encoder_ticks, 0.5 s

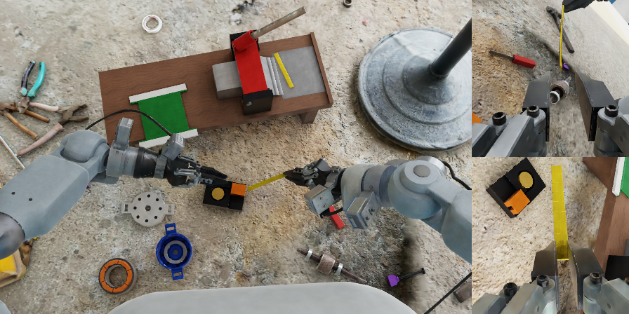R joints -55 27 -18 107 -31 14 -25, 358 -119 220, 31 65 -70, 62 42 67, 10. L joints 29 -53 42 -56 -60 7 73, 361 22 206, -18 -96 -22, -73 -2 69, 20. Camera 104 7 1197, 29 -2 -96, -5 -100 0
1427,2353,1841,3270,1700,2205,1768,10,2374,1440,2523,1415,1370,2129,2874,20

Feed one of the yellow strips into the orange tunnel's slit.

1427,2354,1841,3270,1700,2206,1767,0,2364,1385,2535,1472,1385,2086,2907,20
